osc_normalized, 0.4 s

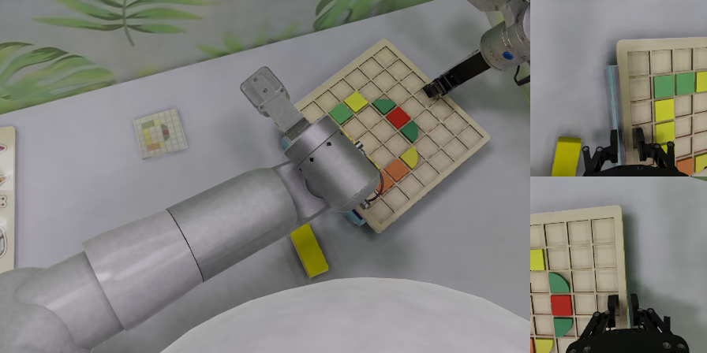R 487 -345 54, 23 27 -93, 40 -90 -17, 18. L 399 -147 54, 30 -15 -94, 38 -89 26, 21. Camera 108 23 904, 34 -10 -94, -27 -96 0

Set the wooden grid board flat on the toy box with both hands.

[0.002, -0.005, 0.097, -0.002, 0.004, 0.001, 0.35, 0.000, 0.005, 0.095, 0.004, 0.002, -0.003, 0.34]
